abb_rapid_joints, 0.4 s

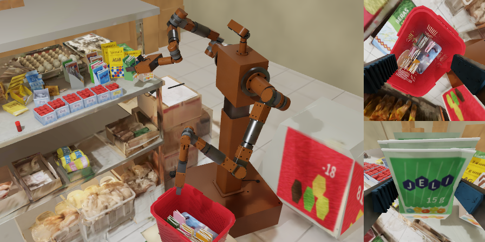R joints 30 105 -15 -65 59 112 106, 586 -160 153, 71 -64 -31, -67 -74 0, 74. L joints -123 -71 112 -104 -35 120 -6, 512 408 -246, 8 -6 -99, -43 -90 2, 81. Camera 906 1538 957, -28 -78 -56, -94 34 0
T_ROB_R: MoveAbsJ [30.0,105.0,-15.2,-65.5,59.0,112.5,106.0], vmax, fine, tool0;
T_ROB_R: g_MoveTo 74.5;
T_ROB_L: MoveAbsJ [-123.2,-71.3,112.1,-103.6,-34.6,119.6,-5.8], vmax, fine, tool0;
T_ROB_L: g_MoveTo 81.0;

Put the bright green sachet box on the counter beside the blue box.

T_ROB_R: MoveAbsJ [26.1,99.5,-20.4,-55.3,56.0,110.6,101.6], vmax, fine, tool0;
T_ROB_R: g_MoveTo 69.3;
T_ROB_L: MoveAbsJ [-115.2,-61.1,111.6,-99.8,-40.8,105.2,22.9], vmax, fine, tool0;
T_ROB_L: g_MoveTo 80.3;
